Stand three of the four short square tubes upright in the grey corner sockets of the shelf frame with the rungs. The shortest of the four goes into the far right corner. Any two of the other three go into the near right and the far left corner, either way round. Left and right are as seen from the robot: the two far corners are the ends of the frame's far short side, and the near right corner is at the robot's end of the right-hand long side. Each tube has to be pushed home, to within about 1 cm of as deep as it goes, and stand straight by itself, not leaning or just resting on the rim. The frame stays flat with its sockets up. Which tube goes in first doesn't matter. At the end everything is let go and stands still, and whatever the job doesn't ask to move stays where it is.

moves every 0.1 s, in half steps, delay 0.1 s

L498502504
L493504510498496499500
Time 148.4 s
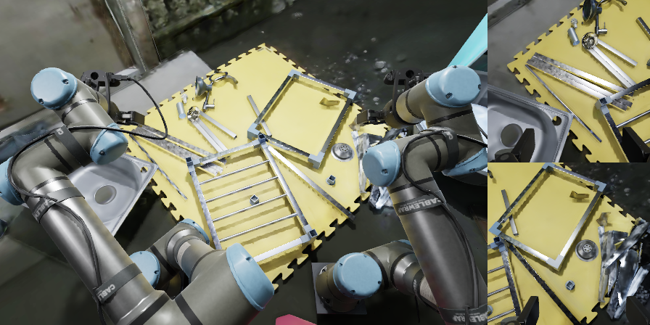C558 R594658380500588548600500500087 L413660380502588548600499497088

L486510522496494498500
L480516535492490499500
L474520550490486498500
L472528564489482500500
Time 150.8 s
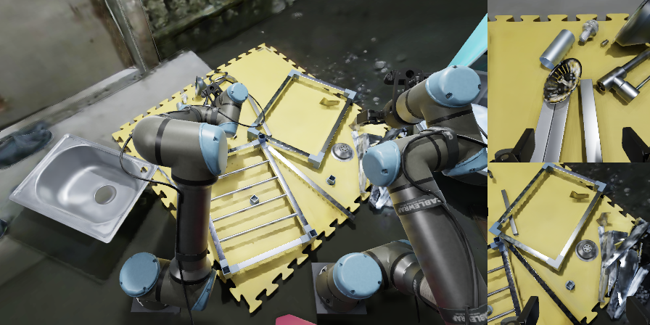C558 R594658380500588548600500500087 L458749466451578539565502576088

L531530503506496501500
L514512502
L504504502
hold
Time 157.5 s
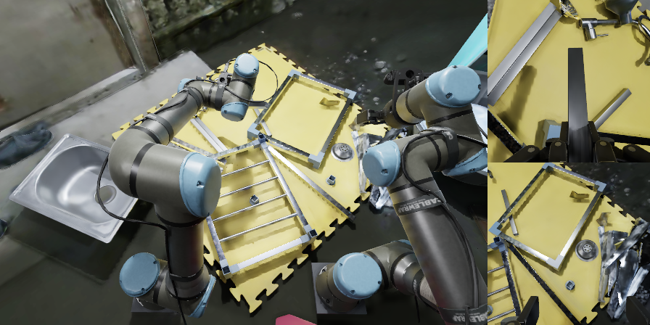C558 R594658380500588548600500500087 L494712449489592538526465590021

L557514479502480455490
L582512469502470437490
L597504458498466427490
L604492448492466420490
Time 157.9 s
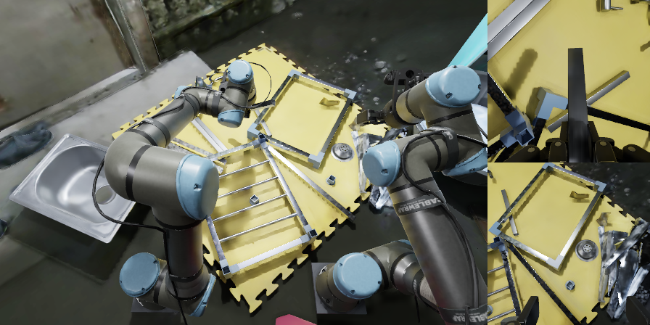C558 R594658380500588548600500500087 L505715445511591539503460592021

L598480441487470420490
L586472440483474429490
L566472446485482445490
L540478463489490465490
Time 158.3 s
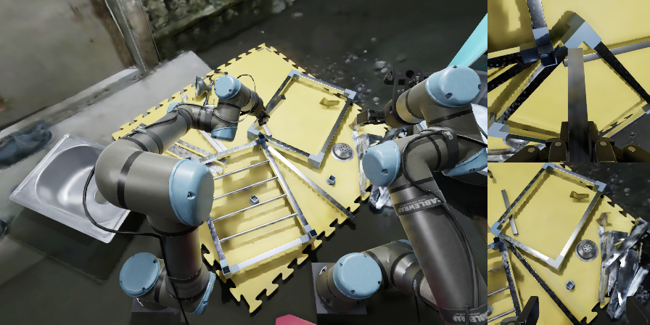C558 R594658380500588548600500500087 L524711434548579537467477592021

L516488483497496483490
L503494497
hold
hold
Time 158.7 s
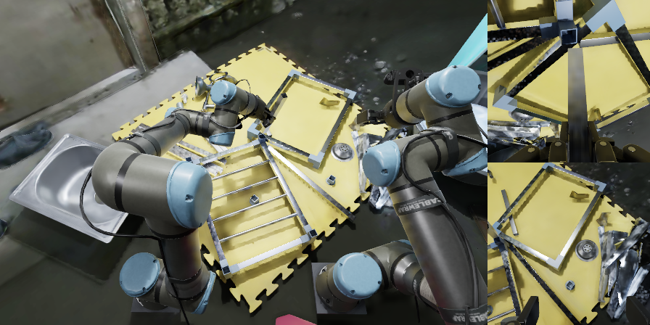C558 R594658380500588548600500500087 L526710432553576537464481591021

hold
L493508497
L483526490
L477534488
L486520492
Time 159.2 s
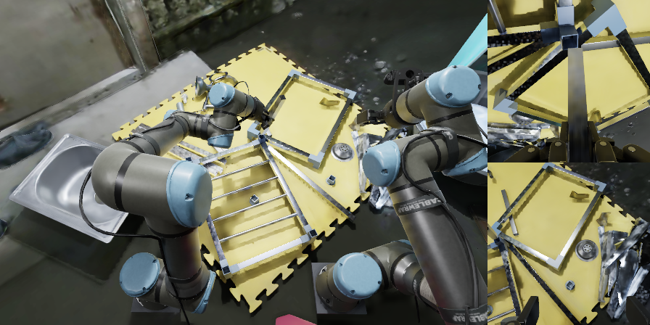C558 R594658380500588548600500500087 L524712431553576537464481591021

L495506498
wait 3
L501502498
L501504498
L500504500
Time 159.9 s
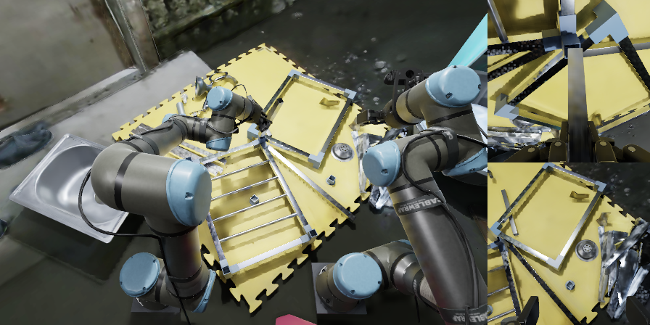C558 R594658380500588548600500500087 L523714430553576537464481591021

L500506500
L500508500
L500508500
L500508500
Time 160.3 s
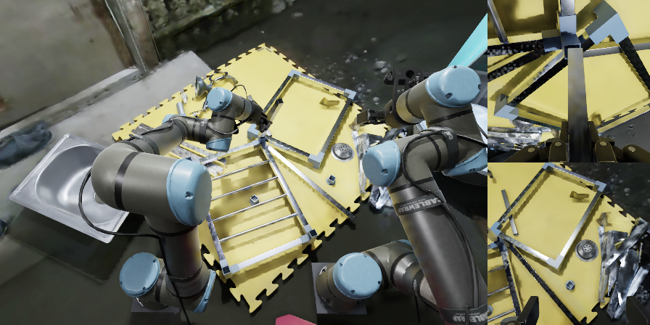C558 R594658380500588548600500500087 L523715430553576537464481591021

L500508500
L500508500
L500508500
L500508500
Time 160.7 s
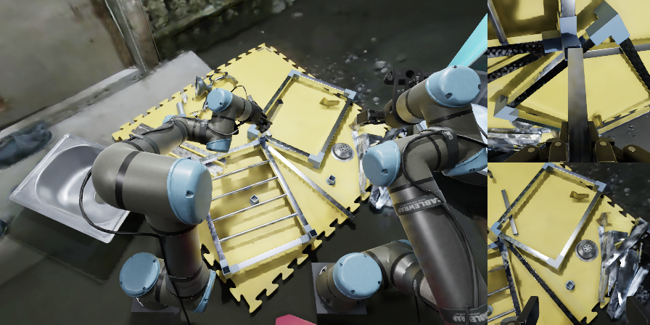C558 R594658380500588548600500500087 L523716430553576537464481591021

L501508498
L500508500
L500510500
L500510500
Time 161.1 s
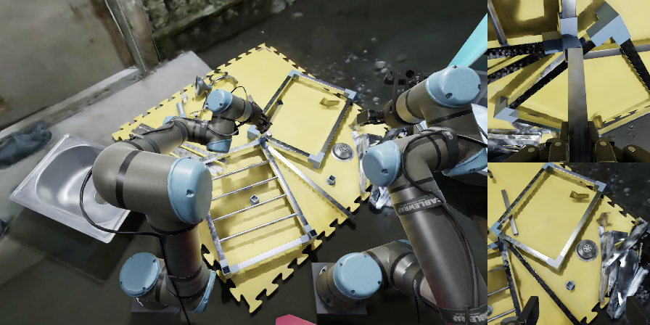C558 R594658380500588548600500500087 L523716430553576537464481591021

L500508500
L500500500
hold
L500498500
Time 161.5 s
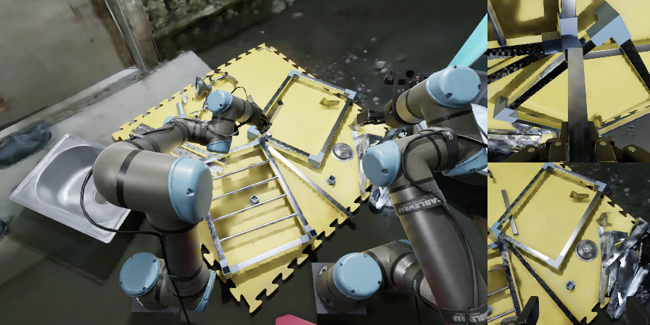C558 R594658380500588548600500500087 L523717430553576537464481591021

hold
hold
L504498502
L506498501
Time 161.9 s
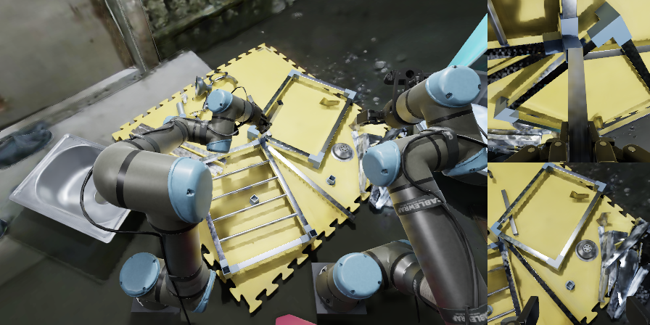C558 R594658380500588548600500500087 L523717430553576537464481591021

L509500500
L509502500
L508502501
L508500501
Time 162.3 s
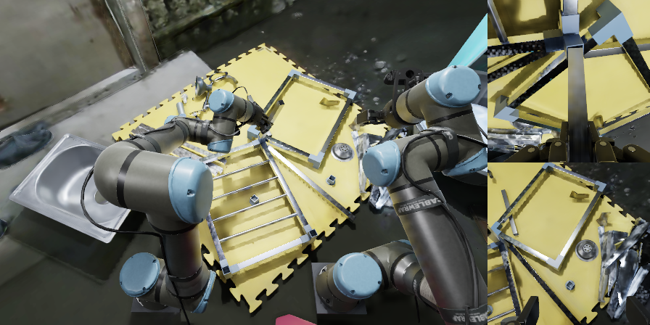C558 R594658380500588548600500500087 L524716430553576537464481591021

L504502502499500497490
L498502504496500494490
L493504506496500489490
L489506504494500489490
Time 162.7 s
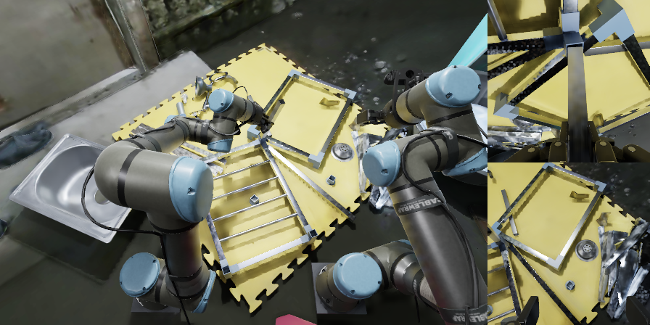C558 R594658380500588548600500500087 L524716431555575536463484591021

L488506503495500487490
L487506505493500486490
L485508504493500486490
L487508505494500489490
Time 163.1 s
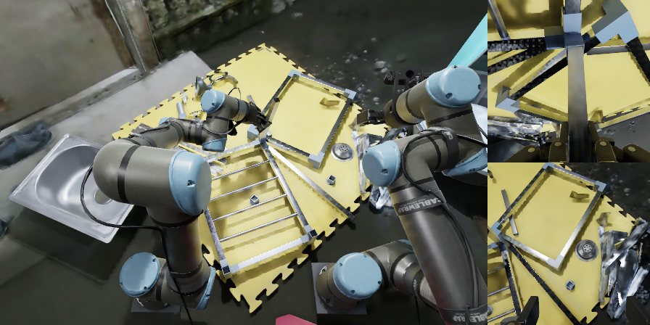C558 R594658380500588548600500500087 L522717432562571533462490592021

L485508504494500489490
L485508504494500489490
L485508504494500489490
L486508502494500489490
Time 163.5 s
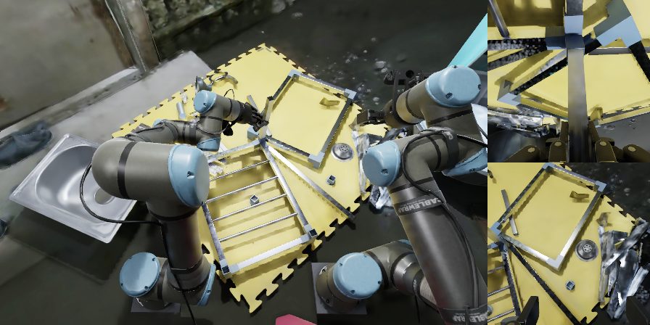C558 R594658380500588548600500500087 L520717432566568531461495592021

L488508503495500491490
L488510501497500492490
L495514502
L497516501
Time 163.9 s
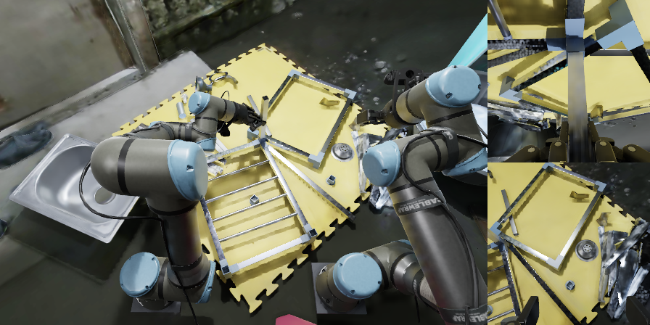C558 R594658380500588548600500500087 L518718433570565530461499592021

L500510500
L498510499
L498510499
L500510500
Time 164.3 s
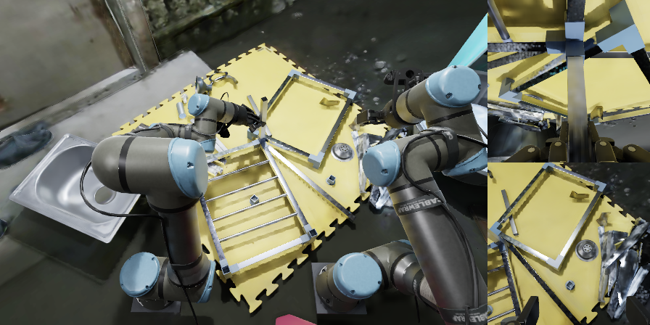C558 R594658380500588548600500500087 L517720433570564530461499592021

L500508500
L500508500
L501510498
L501510498
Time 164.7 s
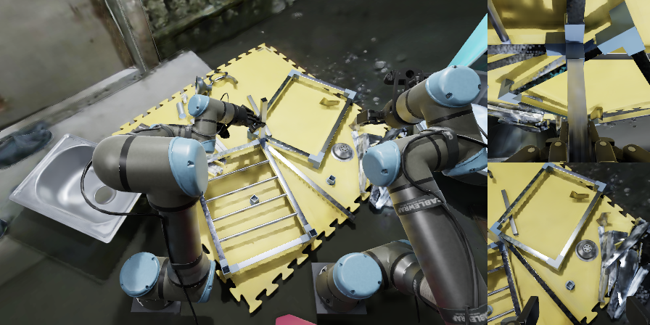C558 R594658380500588548600500500087 L517721433570564530461499592021

L500510500
L500510500
L500510500
L501508498
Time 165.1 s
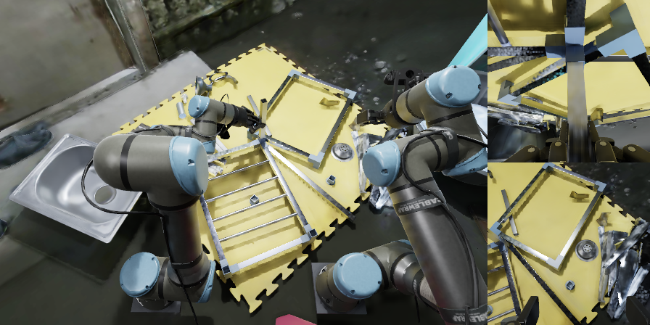C558 R594658380500588548600500500087 L517722433570564530461499592021

L501508498
L501508498
L500510500
L500510500
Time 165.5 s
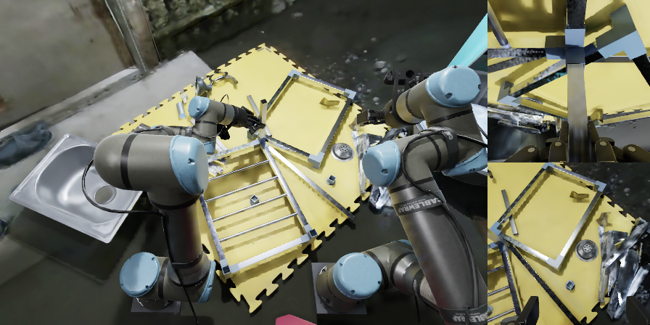C558 R594658380500588548600500500087 L517723433570564530461499592021

L500510500
L499512497
L499514497
L500500500500500500490
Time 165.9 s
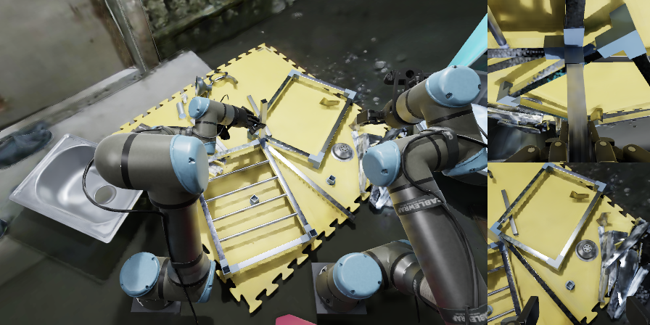C558 R594658380500588548600500500087 L517723433571564530461499592021

hold
hold
hold
hold
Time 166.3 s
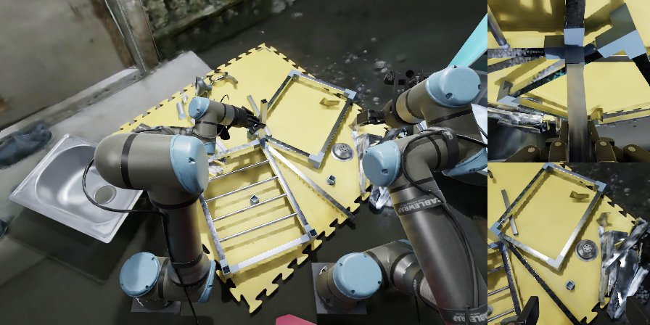C558 R594658380500588548600500500087 L517723433571564530461499592021

L500502500500500500522
L500502500500500500522
L500502500500500500522
L500502500500500500513
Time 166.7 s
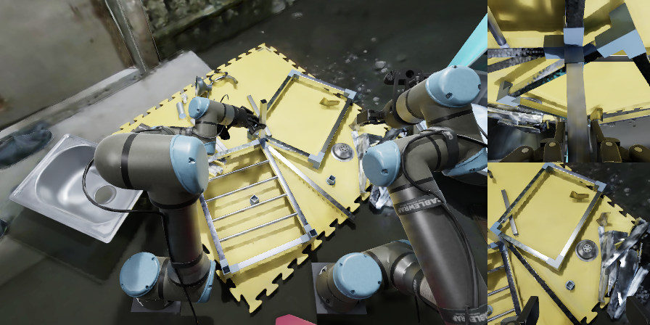C558 R594658380500588548600500500087 L517723433571564531461499592041

hold
hold
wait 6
L480484491
L460466482
